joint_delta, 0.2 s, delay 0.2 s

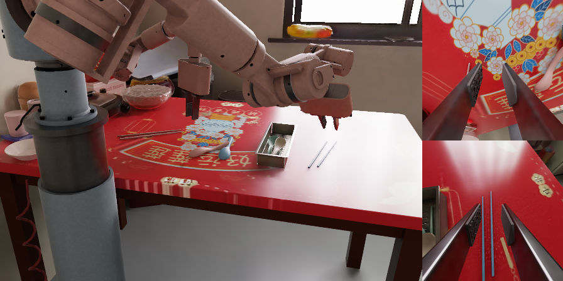R joints -35 93 65 -42 24 53 -12, 745 -103 99, 61 28 -74, 47 -88 6, 30. L joints -131 -86 141 -94 -40 117 -68, 439 246 78, -6 1 -100, 12 -99 -2, 29. Camera -105 -867 493, 45 81 -38, 87 -49 0

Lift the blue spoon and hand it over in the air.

R499501500503499500501499 L472346488736631392272501
